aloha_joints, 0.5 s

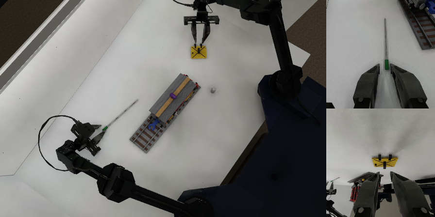R joints -15 43 -6 22 85 30, 394 -304 57, -39 49 -78, -79 -62 0, 23. L joints 14 60 -26 -45 82 131, 500 267 22, -12 -75 -66, -98 17 -2, 23. Camera 177 251 1280, 13 -17 -98, -80 -60 0
[0.244, 1.048, -0.450, -0.779, 1.439, 2.294, 0.34, -0.262, 0.759, -0.101, 0.390, 1.480, 0.522, 0.34]

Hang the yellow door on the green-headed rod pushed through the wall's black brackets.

[0.242, 1.064, -0.446, -0.778, 1.442, 2.292, 0.35, -0.262, 0.759, -0.101, 0.390, 1.480, 0.522, 0.32]
